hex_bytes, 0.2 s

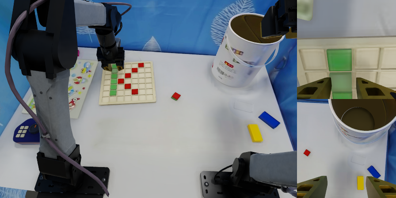R 289 253 344, 0 90 45, 100 1 -4, 44. L -146 531 508, 0 100 7, 100 0 5, 26. Camera 554, -1 83 55, 100 1 0

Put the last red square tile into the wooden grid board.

80080080080080080085C8047FB7FF800800800B76
